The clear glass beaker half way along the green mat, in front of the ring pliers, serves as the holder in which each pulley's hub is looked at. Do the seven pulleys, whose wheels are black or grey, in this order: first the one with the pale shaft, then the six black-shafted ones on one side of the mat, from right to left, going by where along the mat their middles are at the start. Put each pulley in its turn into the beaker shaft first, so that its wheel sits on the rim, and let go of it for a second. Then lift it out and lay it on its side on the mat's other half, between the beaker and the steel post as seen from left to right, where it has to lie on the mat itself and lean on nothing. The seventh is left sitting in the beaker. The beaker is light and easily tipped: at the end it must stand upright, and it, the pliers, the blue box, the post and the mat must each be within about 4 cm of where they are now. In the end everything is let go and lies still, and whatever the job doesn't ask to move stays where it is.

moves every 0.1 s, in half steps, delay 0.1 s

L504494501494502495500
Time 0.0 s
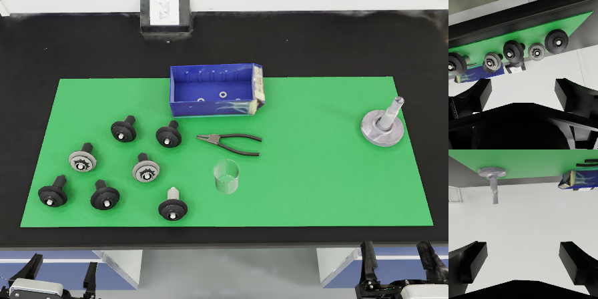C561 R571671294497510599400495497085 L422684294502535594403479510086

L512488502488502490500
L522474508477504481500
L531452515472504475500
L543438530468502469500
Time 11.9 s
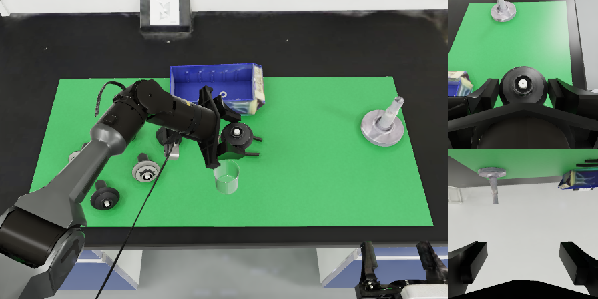C561 R571671294496510599400495497085 L504669348570571514510509401065

hold
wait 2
L489510491499504502490
L479518481496508502490
L473542473489514504490
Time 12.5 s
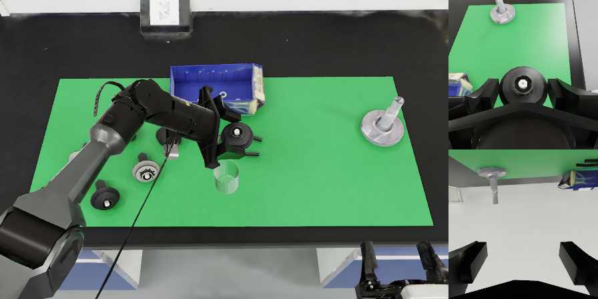C561 R571671294496510599400495497085 L503669347570570513509509401065

L471562472483518505490
L479580478485514503490
L487598484487508503490
L494580488490504502490
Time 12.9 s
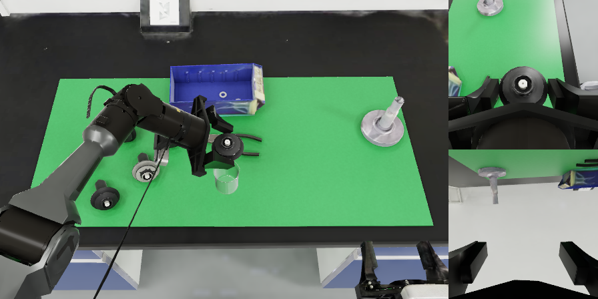C561 R571671294496510599400495497085 L498677343570571504501504400065

L499574494493500502490
L503572497
L502572494
L502570491494502501490
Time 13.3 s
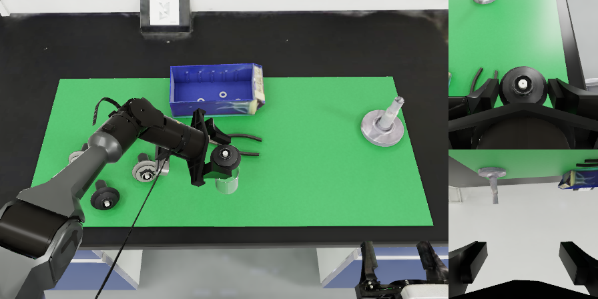C561 R571671294496510599400495497085 L498685344570572504502504400065

L503556490494502501490
L502544488494504501490
L502532488493504502490
L501524486493504502490
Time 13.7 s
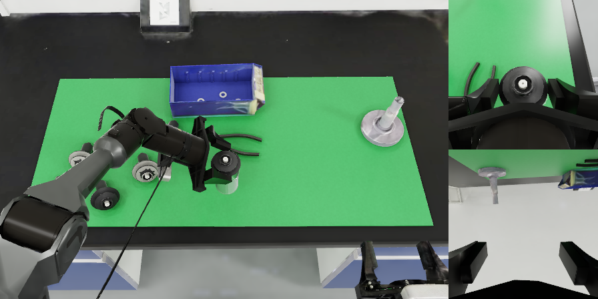C561 R571671294496510599400495497085 L498692344570571505502505400065

L501520486493502502490
L501520486493502502490
L501518486493504502490
L503518484493504502490
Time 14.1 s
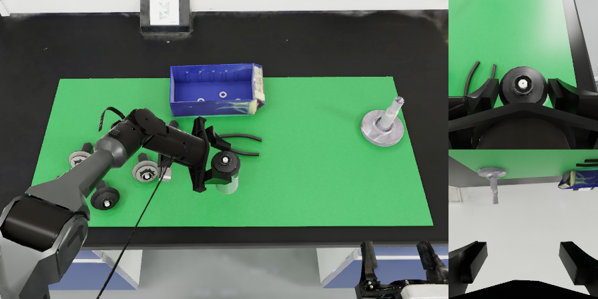C561 R571671294496510599400495497085 L498692345570572505503505400065

L503516484493504502490
L501512486494504501490
L500508490
L501504493
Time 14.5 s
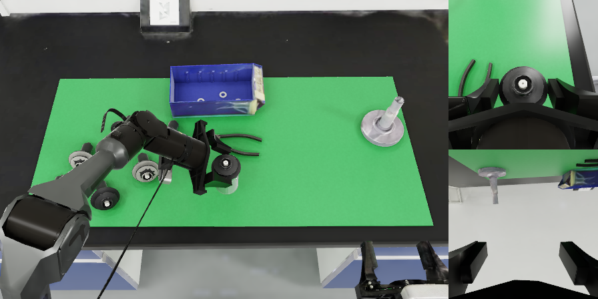C561 R571671294496510599400495497085 L498694343569572503502502400065

L500500497498502499518
L501500498500500500518
L500500500500500500514
hold
